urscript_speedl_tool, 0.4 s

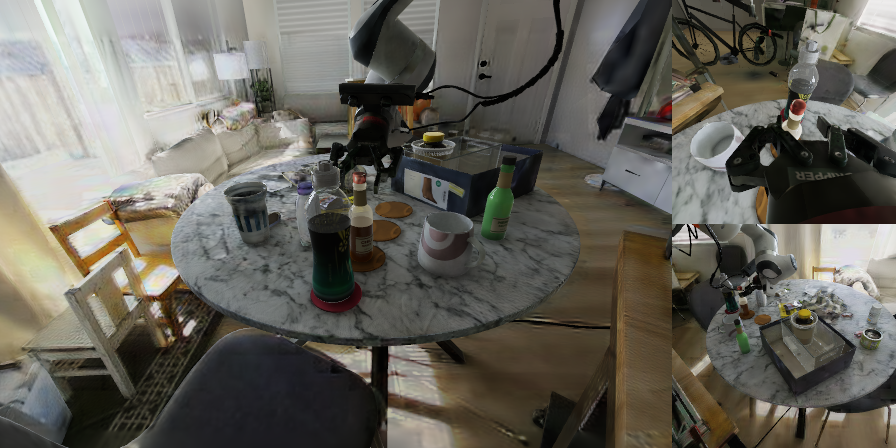R 30 201 514, -26 51 -82, -96 -4 28, 65. Camera 352, -3 47 88, 100 5 0

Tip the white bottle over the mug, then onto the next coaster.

speedl(in_tool([0.002, 0.087, -0.099, 0.00, -0.44, 0.02]), a=5)
rq_move(67)
